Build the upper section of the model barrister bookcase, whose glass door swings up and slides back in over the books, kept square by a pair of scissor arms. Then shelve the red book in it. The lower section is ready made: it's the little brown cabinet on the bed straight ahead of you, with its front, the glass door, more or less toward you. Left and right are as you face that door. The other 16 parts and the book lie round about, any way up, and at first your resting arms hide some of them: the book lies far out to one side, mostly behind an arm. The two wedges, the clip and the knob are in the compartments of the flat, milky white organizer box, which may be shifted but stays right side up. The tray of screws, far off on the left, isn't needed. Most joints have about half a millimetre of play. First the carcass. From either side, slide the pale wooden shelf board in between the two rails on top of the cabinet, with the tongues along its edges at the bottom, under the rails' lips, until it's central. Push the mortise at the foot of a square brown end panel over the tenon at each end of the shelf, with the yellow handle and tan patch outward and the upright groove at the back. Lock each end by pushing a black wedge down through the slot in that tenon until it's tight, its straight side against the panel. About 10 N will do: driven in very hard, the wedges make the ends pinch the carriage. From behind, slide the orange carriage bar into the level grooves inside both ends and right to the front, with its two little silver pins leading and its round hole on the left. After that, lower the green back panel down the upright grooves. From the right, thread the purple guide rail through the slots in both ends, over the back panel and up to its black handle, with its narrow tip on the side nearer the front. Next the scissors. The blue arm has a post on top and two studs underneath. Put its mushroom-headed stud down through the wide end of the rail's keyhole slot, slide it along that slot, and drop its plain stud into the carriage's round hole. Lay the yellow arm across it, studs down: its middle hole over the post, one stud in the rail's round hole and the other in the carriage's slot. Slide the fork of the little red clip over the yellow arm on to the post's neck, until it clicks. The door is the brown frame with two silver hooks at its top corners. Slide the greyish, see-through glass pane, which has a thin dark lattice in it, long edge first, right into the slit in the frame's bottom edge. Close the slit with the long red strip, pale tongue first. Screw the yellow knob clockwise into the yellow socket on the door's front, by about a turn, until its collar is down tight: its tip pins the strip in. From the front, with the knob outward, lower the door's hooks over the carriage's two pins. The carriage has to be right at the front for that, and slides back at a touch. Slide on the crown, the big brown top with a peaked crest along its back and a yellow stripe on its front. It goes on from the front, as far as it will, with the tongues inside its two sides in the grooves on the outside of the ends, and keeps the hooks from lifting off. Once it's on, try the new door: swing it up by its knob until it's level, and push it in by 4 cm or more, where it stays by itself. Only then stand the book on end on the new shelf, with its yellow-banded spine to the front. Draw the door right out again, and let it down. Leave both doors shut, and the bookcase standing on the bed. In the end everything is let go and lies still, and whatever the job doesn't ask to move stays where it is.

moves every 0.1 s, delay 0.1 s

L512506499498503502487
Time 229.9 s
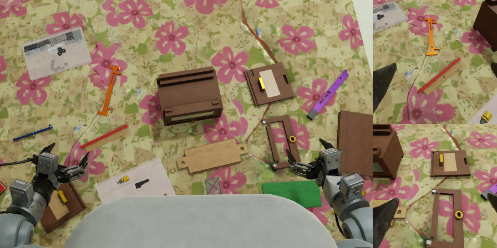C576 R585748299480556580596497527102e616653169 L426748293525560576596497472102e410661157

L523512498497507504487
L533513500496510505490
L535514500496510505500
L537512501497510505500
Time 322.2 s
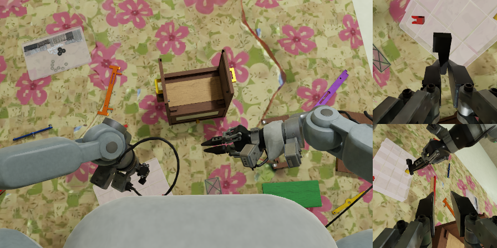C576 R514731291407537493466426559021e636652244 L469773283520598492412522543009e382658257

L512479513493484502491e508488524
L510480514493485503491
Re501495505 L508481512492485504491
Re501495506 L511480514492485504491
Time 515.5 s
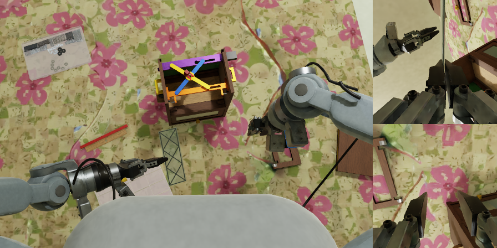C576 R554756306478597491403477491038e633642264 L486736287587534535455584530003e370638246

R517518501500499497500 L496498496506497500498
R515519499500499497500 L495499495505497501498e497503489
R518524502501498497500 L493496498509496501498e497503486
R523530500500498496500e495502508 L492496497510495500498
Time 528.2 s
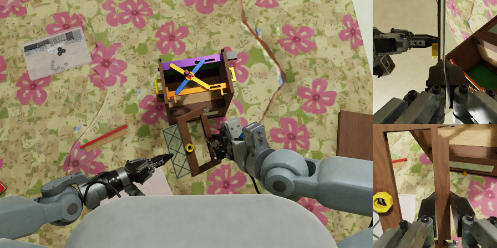C576 R518742302456577547587522545017e634652251 L490737291583527549450576541003e370650231

hold
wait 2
L503501501500500500508
L505501503
L507502504
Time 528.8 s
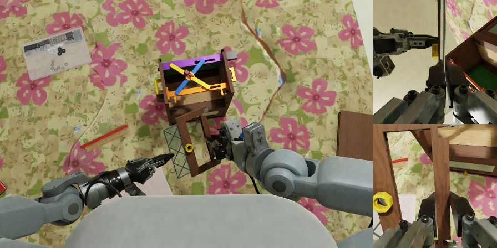C576 R518742302456577547587522545017e634652251 L491737291583527549450576541003e371651232

L508502505
L508502505
L507502505
L506501504
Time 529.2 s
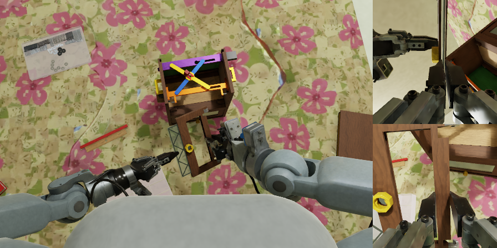C576 R518742302456577547587522545017e634652251 L494738292583527549450577541003e372654233

L505501504
L506501504
L506502504
L504501503
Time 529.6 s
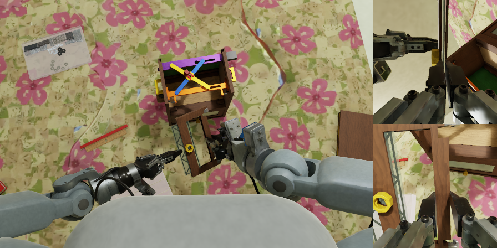C576 R518742302456577547587522545017e634652251 L496739294583527549450577541003e373656234

L501500502
hold
hold
hold
L500500501501500500514
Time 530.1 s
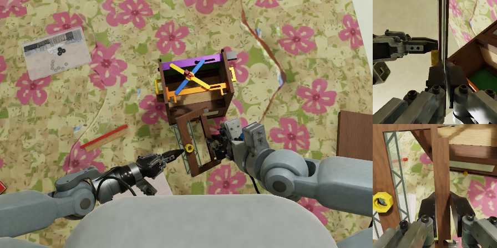C576 R518742302456577547587522545017e634652251 L497739294583527549451577541003e373656234

L500500501501500500507
hold
hold
hold
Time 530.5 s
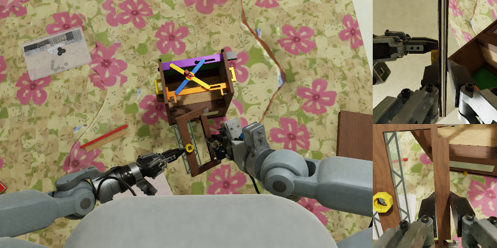C576 R518742302456577547587522545017e634652251 L497739294583527549451576542011e373656234

hold
L492497497
L487495494
L486497494
L494498495
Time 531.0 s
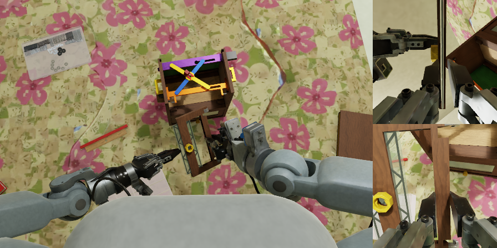C576 R518742302456577547587522545017e634652251 L494738294583527549450576542010e372654233

L498500497
L500500498499500500490
L500500498499500500490
L499500498
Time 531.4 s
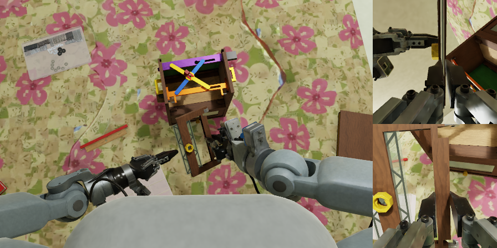C576 R518742302456577547587522545017e634652251 L493737293583527549451576542002e372653233

L499501498
L499501498
hold
L503502500
L507503502
L506503503
L504502503
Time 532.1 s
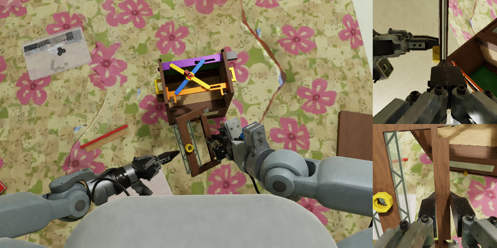C576 R518742302456577547587522545017e634652251 L495738293583527549451576542000e372654233

L504503504
L506503505
L503502504
L502502504
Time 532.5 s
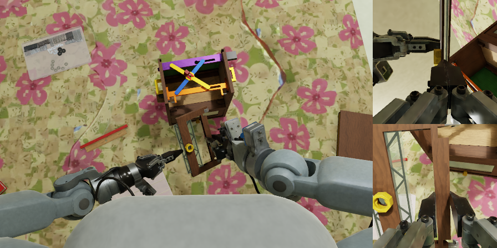C576 R518742302457577547587522545017e634652251 L497738294583527549451577542000e373656234

L503502505
L502502504
L500501503
L499501503
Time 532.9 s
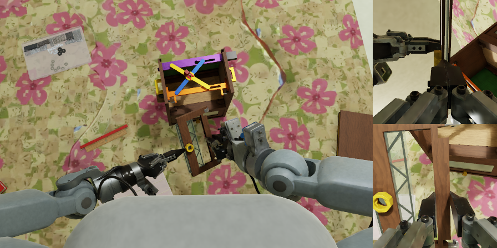C576 R518742302457577547587522545017e635652251 L498738295583527549451577542000e374656234

L499501503
L499501503
L499501503
L499501503
L499501502
L499501502
L499501502
L499501502
L499501502
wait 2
L494499499
L489498497
L487498496
L493500495
L499499495
L502498495
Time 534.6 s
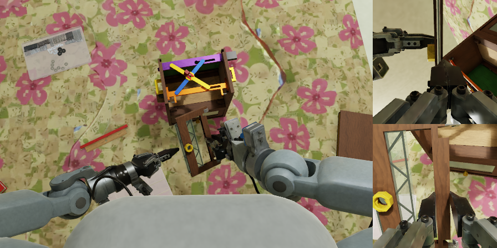C576 R518742302456577547587522545017e634652251 L494738295582528550450576542000e372654234

L502498495
L505499496
L507500497
L508500498
L507501499
L507500500
